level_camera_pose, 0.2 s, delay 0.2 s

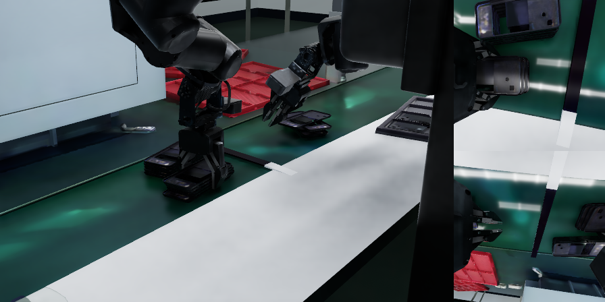R 112 434 1382, -44 85 29, -70 -53 48, 13. L -55 500 1136, -1 100 -1, 83 0 -55, 73. Camera 502, 0 35 94, 100 0 0
R528609595456585529430447548013 L486625534499600499583500445073

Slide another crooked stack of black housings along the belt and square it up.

R528609595456585529430447548012 L491627538500600500583500444090
